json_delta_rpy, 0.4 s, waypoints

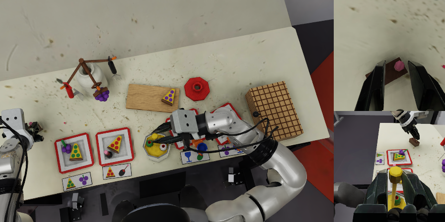R 227 -31 198, 1 95 -32, 100 -1 0, 15. L 363 316 54, 67 -2 -74, -4 -100 -1, 25. Camera 68 -26 935, 28 -6 -96, -20 -98 0

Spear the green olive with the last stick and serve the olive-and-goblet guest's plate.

{"right": {"position": {"x": 0.0, "y": 0.0, "z": 0.3}, "rotation": {"roll": 0.2, "pitch": 0.0, "yaw": -0.4}, "grip": 0.11}, "left": {"rotation": {"roll": -0.1, "pitch": -0.2, "yaw": -0.4}, "grip": 0.15}}
